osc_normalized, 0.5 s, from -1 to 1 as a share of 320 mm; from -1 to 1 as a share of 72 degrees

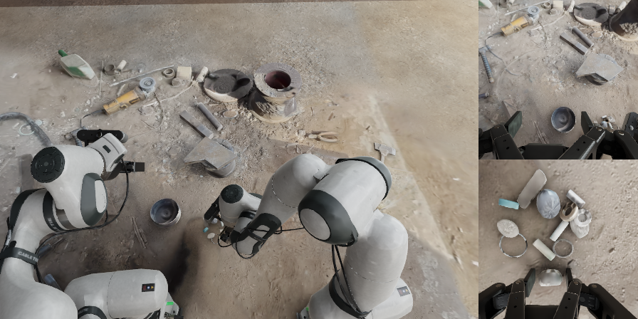R 281 34 9, -3 3 -100, 85 -53 -4, 50. L 355 356 400, 51 -1 -86, -1 -100 1, 89. Camera -95 -26 1170, 53 4 -85, 4 -100 -2

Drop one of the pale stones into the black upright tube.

[0.000, -0.002, 0.010, -0.003, -0.001, -0.002, 0.76, 0.000, 0.000, 0.000, 0.000, 0.000, 0.000, -1.00]
